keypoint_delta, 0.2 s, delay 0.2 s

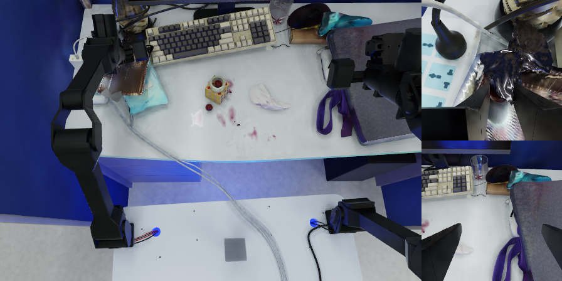R 340 558 373, -6 65 76, 100 2 7, 86. L -296 770 550, -15 79 60, 97 1 22, 21. Camera 835, 0 95 31, 100 0 0

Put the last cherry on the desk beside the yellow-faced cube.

R500500500500500500500499500 L505487482495501499504501501
